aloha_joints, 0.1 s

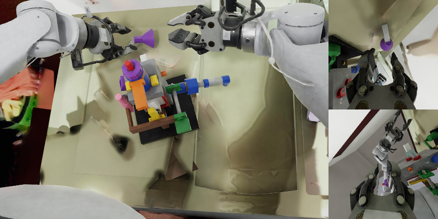R joints -37 -56 32 -63 70 20 56, 492 -32 224, 14 99 -8, -59 2 -81, 22. L joints 26 -57 -13 -67 -125 32 25, 547 121 84, 34 -46 -82, 94 24 26, 40. Camera 105 -205 847, 31 25 -92, 11 -97 -23
[0.447, -1.001, -0.233, -1.176, -2.174, 0.562, 0.430, 0.33, -0.653, -0.985, 0.564, -1.107, 1.222, 0.345, 0.973, 0.18]

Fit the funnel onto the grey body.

[0.426, -1.043, -0.246, -1.119, -2.241, 0.577, 0.528, 0.34, -0.653, -0.985, 0.564, -1.107, 1.222, 0.345, 0.973, 0.18]
